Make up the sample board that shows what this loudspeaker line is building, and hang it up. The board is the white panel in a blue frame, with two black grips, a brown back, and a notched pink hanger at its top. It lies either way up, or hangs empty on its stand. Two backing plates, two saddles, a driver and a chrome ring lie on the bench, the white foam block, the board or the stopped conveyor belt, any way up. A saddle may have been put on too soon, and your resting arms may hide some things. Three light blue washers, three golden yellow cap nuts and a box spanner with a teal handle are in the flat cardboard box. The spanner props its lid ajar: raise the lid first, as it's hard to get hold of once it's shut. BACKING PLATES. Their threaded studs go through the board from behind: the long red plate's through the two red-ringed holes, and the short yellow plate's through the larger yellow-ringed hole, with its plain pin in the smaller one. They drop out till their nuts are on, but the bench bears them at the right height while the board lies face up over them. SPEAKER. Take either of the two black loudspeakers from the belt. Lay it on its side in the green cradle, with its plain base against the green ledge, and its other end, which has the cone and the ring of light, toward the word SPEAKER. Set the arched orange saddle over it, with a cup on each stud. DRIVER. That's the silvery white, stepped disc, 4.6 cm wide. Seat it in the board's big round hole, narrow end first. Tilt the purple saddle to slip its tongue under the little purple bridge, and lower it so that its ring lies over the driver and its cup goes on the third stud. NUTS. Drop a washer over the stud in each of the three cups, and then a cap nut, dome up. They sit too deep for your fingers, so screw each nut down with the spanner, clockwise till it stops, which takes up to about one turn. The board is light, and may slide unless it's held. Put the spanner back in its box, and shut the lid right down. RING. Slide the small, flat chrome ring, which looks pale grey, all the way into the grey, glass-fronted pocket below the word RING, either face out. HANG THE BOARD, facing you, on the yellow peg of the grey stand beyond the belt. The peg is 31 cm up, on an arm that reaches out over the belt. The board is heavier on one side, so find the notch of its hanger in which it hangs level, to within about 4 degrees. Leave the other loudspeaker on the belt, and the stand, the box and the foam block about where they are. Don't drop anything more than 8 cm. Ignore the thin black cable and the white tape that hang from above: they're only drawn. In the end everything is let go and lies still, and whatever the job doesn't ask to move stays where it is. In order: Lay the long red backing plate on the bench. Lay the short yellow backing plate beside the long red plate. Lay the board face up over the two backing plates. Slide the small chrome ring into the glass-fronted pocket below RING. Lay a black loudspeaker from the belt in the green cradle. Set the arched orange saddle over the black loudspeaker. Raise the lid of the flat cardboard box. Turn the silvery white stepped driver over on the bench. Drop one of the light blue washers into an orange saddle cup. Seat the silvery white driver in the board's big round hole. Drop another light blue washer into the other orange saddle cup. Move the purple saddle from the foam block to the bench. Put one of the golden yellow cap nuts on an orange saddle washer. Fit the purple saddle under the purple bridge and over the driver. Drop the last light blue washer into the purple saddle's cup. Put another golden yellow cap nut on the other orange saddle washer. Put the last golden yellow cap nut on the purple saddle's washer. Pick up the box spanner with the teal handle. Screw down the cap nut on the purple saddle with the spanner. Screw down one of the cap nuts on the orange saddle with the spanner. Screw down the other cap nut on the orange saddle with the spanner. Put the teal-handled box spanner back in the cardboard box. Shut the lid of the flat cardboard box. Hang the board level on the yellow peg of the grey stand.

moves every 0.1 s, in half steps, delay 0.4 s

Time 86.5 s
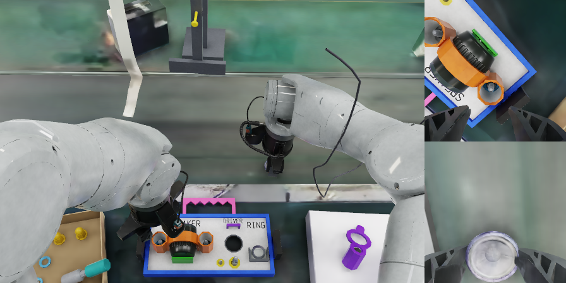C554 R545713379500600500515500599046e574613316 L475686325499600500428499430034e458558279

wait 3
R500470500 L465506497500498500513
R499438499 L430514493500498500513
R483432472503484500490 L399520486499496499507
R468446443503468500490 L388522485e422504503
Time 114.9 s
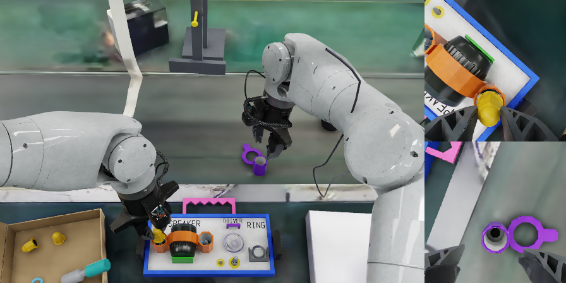C554 R537693379487598485465510593054e564606317 L475693326513598482423499437018e418581296

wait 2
L503502500499500499507
hold
L501504499
L503506497
L501508499
L500508500
L500506500
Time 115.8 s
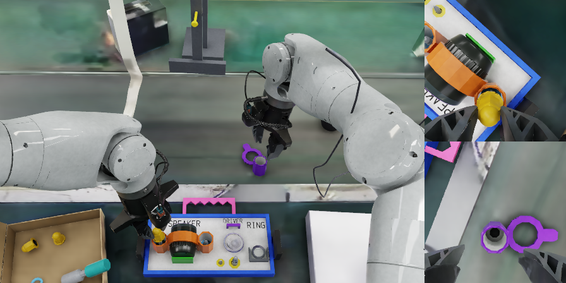C554 R537693379487598485464510593054e564606317 L475694326513597482423499436019e418581297

L500508500
L499508499505500503500
L500508497508500506500
L503506492512502511500
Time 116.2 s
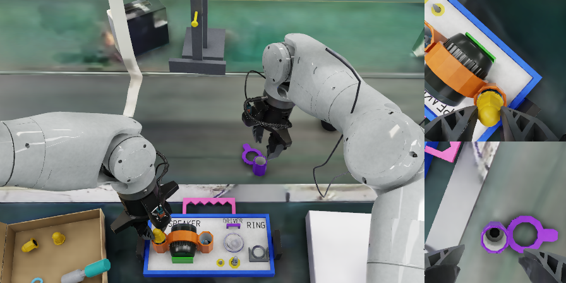C554 R537693379487598485464510593054e564606317 L475695327514597482423499436019e419581297

L505506493516502515500
L505502490511502509500
L503500492
hold
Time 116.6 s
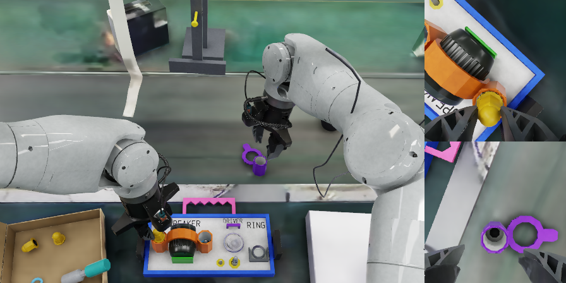C554 R537693379487598485464510593054e564606317 L474696327510599487423500436019e420581297

hold
hold
L501500499499500499514
L501500499499500499510
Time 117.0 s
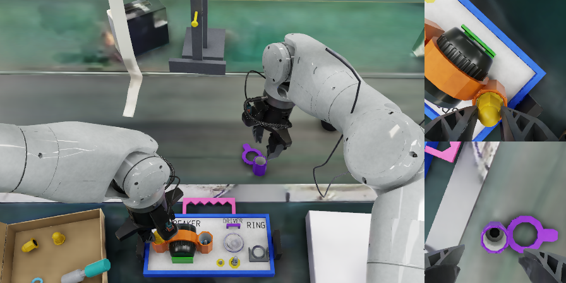C554 R537693379487598485464510593054e564606317 L475697326505600493423499436019e422578297

L500500500500500500505
hold
hold
hold
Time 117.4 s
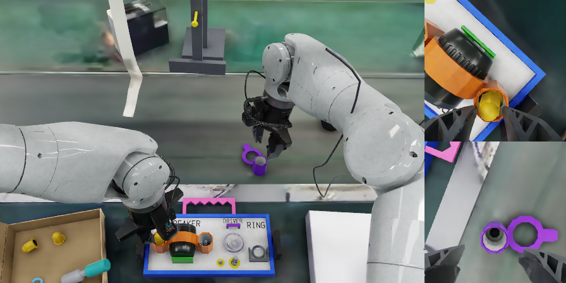C554 R537693379487598485464510593054e564606317 L475697326505600493423500436026e422579297

L500478500
L499456501
L501442504
L501442504
L501464504
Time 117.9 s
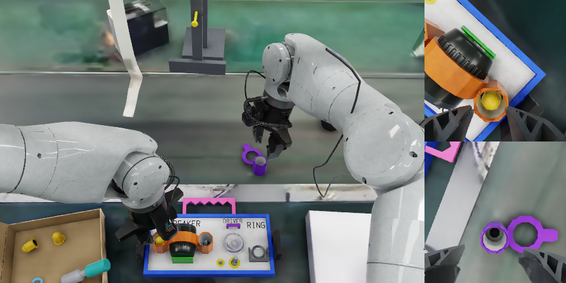C554 R537693379487598485464510593054e564606317 L475696326505600493423499436029e422578296

L501486504
hold
hold
hold
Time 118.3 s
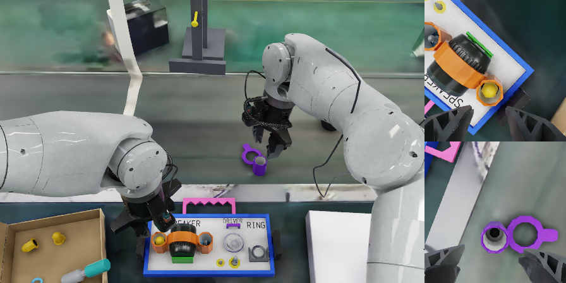C554 R537693379487598485464510593054e564606317 L474687326505600492423499436029e420575292

R497532497
R495564494
R495576486
R498566486
R500536492
R502514496
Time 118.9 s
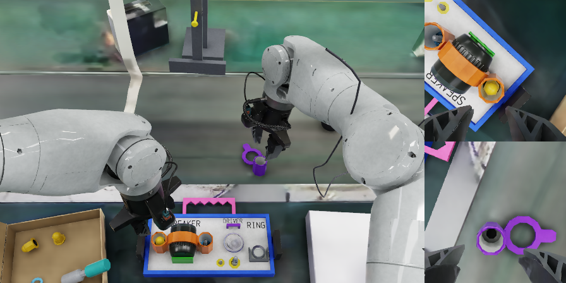C554 R536697380487598486465508593054e564608317 L474686327505600493423499436029e420574291

hold
hold
R501500499500502500460
R501500499500502500460
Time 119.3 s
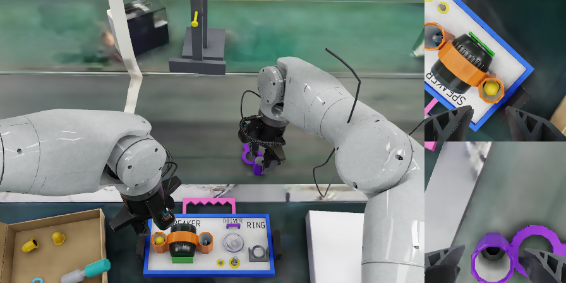C554 R535707378487598485464510593054e564613318 L474686327505600493423499436029e420574291

R501500499500500500460
R500498500500500500468
R500498500500500500468
R500500500500500500468
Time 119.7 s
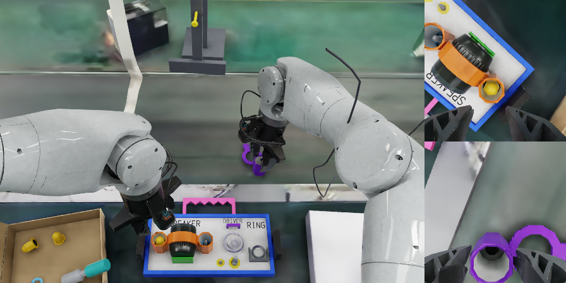C554 R535707378487598485465510593037e564613318 L474686327505600493423499436029e420574291

R500500500
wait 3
R500466500 L472506490500502500519
R500434500 L444512483501504501519
R488428468493508501490 L417520470501504501511
R474442432484514501490 L404524465501504501500
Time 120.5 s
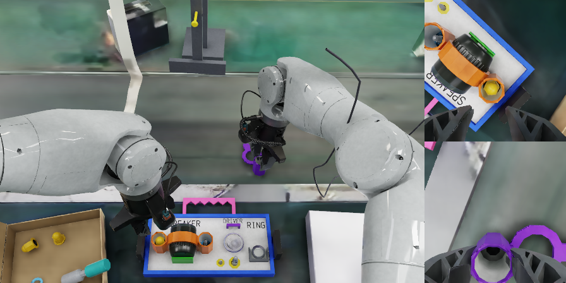C554 R535707378487598485465510593033e564612318 L474686327505600493423499436029e419574290

R467462403480514499490 L399524462501502501500
R466470399479516497490 L400524463503502503500e420538429
R465476395477516499490e534472481 L403524463501502501500e422548422
R465476395477516499490e535480482 L406524461500504500500
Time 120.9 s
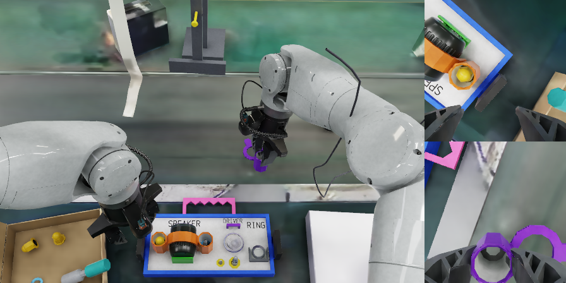C554 R534697373487597481469514594033e566605316 L462688324504600495421500439047e411576284

R464478393476516497490 L403522463501504501500
R464478393476514497490 L403522463501502501500
R466478396478514496490 L403522463503502500500e481512418
R466478396476514494490 L401522465504502502500e496498429
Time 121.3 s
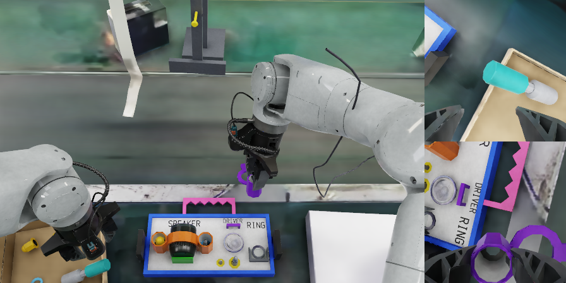C554 R528692352485594468482529594033e572597312 L441693317502600497419500442047e397583269

R470480409479512495490 L413520468
R473484419483510496490e520502493 L419516473500500503500
R485490457492506497490e517506495 L454510485
R494496484 L483504493
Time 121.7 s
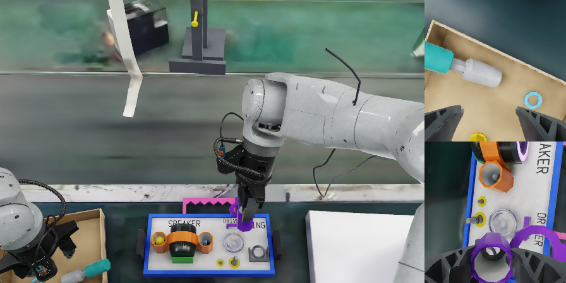C554 R520687331483587454494546589033e576594309 L422697311501600499416500445047e391586254

hold
hold
hold
hold
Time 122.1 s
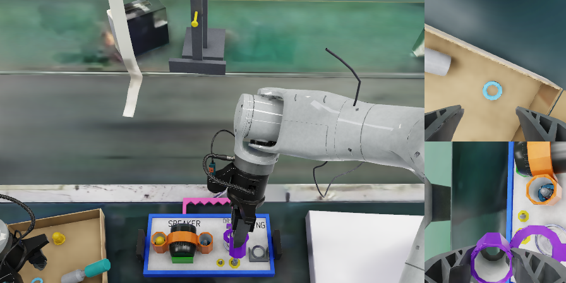C554 R516685318482583447501554584033e578594308 L410700307500600499416499446047e392584247

R500528497
R500554497
R500550497508498500490
R500532503520498501490
R499520499528500502490
R499518493534500499490
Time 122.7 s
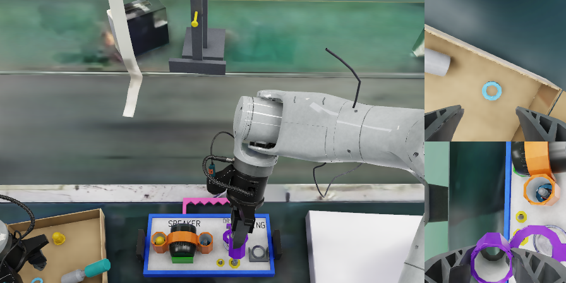C554 R516688318482583447501554584033e579595308 L409700307500600499416499446047e392584247

R499518487534498499490
R498518486534498502490
R498518486534500502490
R499518484535500501490e519488483
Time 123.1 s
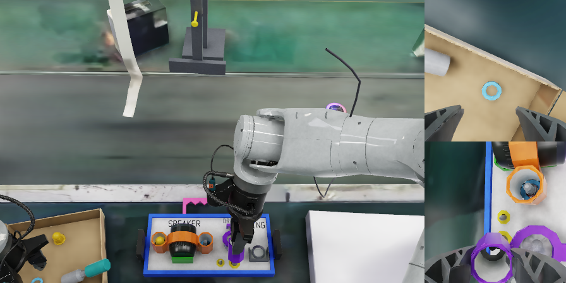C554 R516696319483590461501540592033e583597307 L409700307500600499416499446047e392584247

R499516487531498499490e505484488
R505516488526498499490
R502510490514498501490
R500504492e499494499
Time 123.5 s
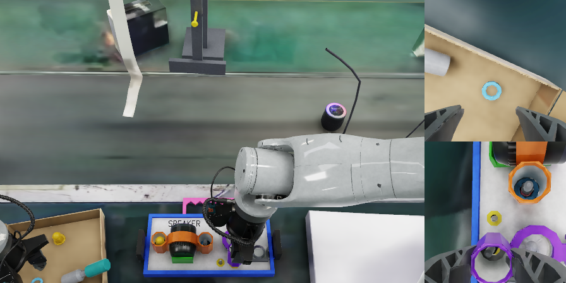C554 R516700317482597486501515599033e590597303 L409700307500600499416499446047e392584247

Re493492501
hold
hold
hold
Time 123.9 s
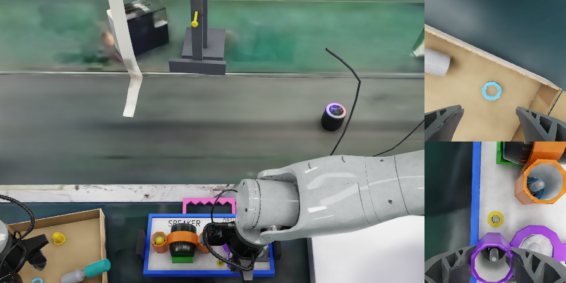C554 R516702315482598500500500600033e591596302 L409700307500600499416499446047e392584247

R501500501500500500514
R501500501500500500513
R501500501500500500512
hold
hold
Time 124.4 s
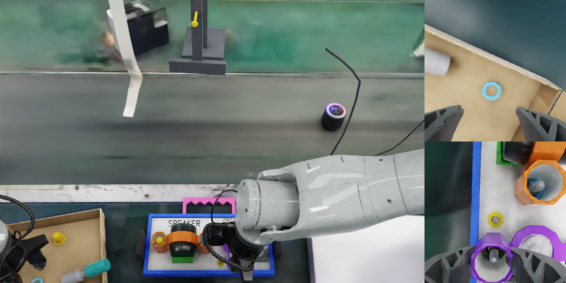C554 R516702315482598500500500600033e591595302 L409700307500600499416499446047e392584247

hold
hold
R503478500
R504454499
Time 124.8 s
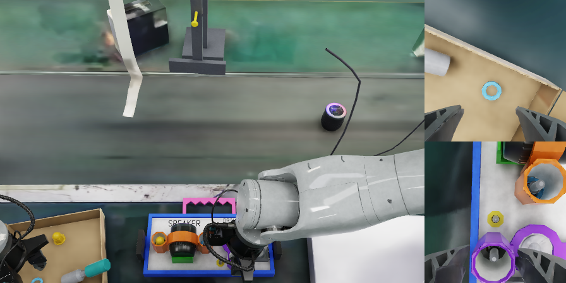C554 R516702315482598500500500600045e591594301 L409700307500600499416499446047e392584247

R504442502
R503442503e498448467
R503464503e491460478
R504486504
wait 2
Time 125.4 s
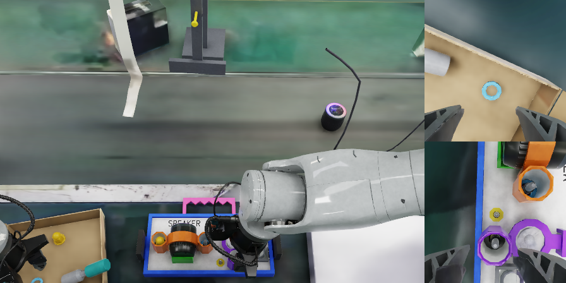C554 R517694315482598499500501600045e592590298 L409700307500600499416499446047e392584247

hold
L500532500
L499564499500498500500
L505574493
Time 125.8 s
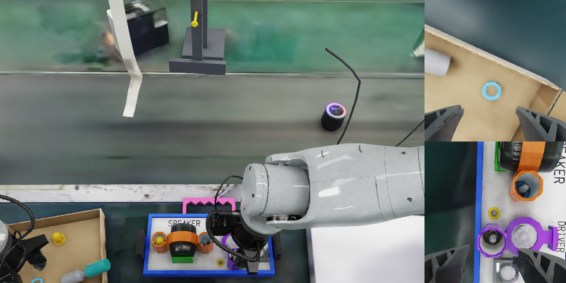C554 R517691316482598500500500600045e592586295 L409700307500600499416499446047e392585248

L503564495
L502536496
L502512496
hold
hold
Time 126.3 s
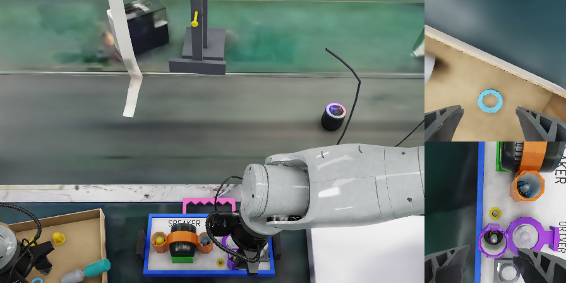C554 R517691315482598500500500600045e592586295 L409710307499600500416499445047e388591251

L501500499500500500460
L501500499500500500460
L501500499500500500467
L501500499500500500477
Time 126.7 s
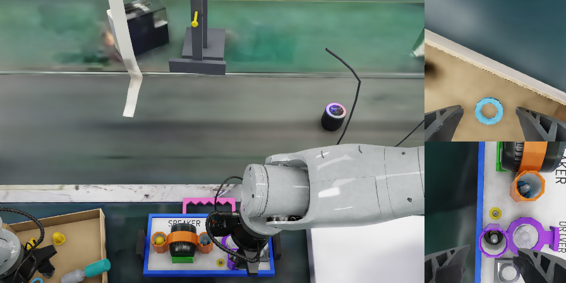C554 R517691315482598500500500600045e592586295 L409713307500600500416499445047e387594252

L501500499500500500477
L500500500500500500477
hold
hold
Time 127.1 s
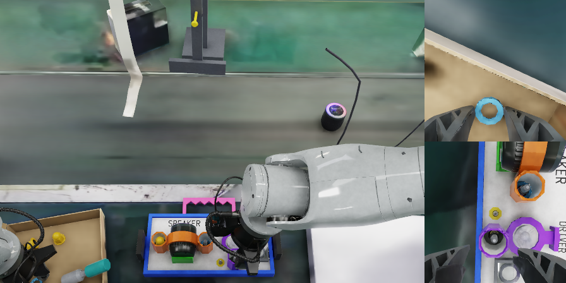C554 R517691315482598500500500600045e592586295 L409713307500600500416499445025e387594252

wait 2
R533496510500498497500 L501466501
R564490521500496494500 L501432501
R592486531502498493500 L522412507
R606482537502496493500 L548412508501498501490
R613482539502496493500 L582430510503498500490
R611482540502498493500 L598448514503498500490
R611482537502498493500 L611464511500498500490
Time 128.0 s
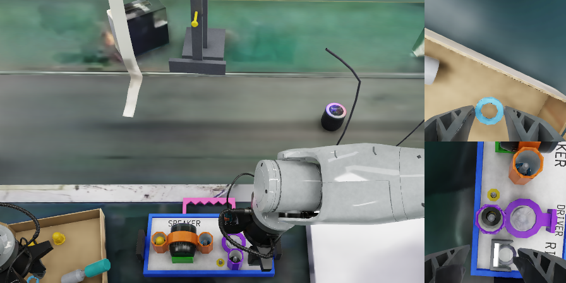C554 R526690317485599499497500600045e596585291 L410705306500600499417499444025e390588250

R613480539502496493500e541516450 L613472512501498501490
R613480539502496493500e541524456 L616482509501500499490
R608484537502496496500 L617486508501500499490
R611484537500496494500 L616490507500498500490
